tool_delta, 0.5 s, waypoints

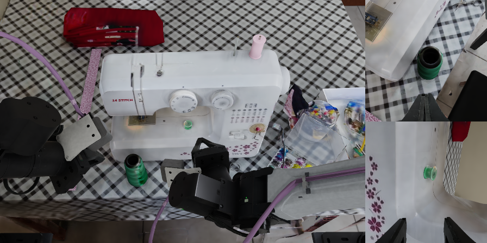R 46 586 281, -18 47 86, -11 -88 46, 30. L -161 526 231, 53 78 34, 54 0 -84, 0. Camera 712, 0 86 51, 100 -1 0

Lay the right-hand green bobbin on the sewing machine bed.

R499500498500500500501 L500500500500500500500
